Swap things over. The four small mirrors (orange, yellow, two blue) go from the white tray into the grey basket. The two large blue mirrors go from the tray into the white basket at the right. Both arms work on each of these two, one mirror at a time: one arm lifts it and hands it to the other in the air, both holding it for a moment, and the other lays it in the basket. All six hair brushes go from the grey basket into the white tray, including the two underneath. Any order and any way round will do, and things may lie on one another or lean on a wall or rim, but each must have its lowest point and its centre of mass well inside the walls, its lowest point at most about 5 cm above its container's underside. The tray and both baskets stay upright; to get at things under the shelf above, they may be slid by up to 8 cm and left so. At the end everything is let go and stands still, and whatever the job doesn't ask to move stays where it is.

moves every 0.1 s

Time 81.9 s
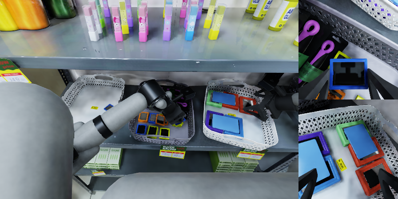C546 R599607351463567564569474568086e610583231 L531627348551584519538497407051e445584286

L500519501
L501512500501500500516
L500506500501500501516
L501501501501500500513
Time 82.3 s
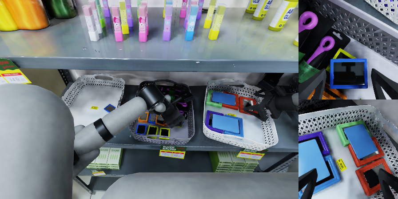C546 R599607351463567564569474568086e610583231 L530632348550584519539498408064e445585285

hold
hold
hold
hold
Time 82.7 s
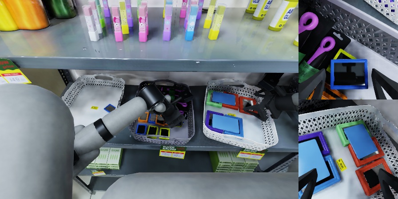C546 R599607351463567564569474568086e610583231 L530632348551584520539498408065e445585285

hold
hold
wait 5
L499488500
L498476500
